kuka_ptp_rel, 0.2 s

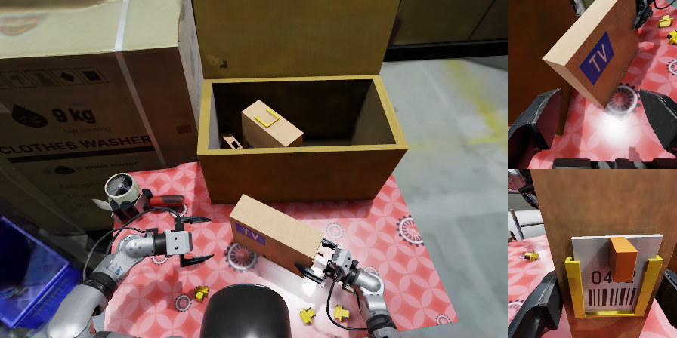R joints -10 -42 17 19 49 -28 60, 270 -131 101, 49 87 3, 87 -49 0, 79. L joints -62 93 -74 -3 -54 -31 -41, 280 116 173, 28 -88 -39, -91 -11 -40, 79. Camera 3 0 899, 55 1 -83, 0 -100 0

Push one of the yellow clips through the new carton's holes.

R: PTP_REL {A1 1.35, A2 -0.96, A3 -1.29, A4 1.03, A5 1.61, A6 -0.94, A7 2.76}
R: GRIP(79.8)
L: PTP_REL {A1 -0.41, A2 -0.94, A3 0.18, A4 1.32, A5 2.68, A6 -1.40, A7 -1.28}
L: GRIP(39.0)
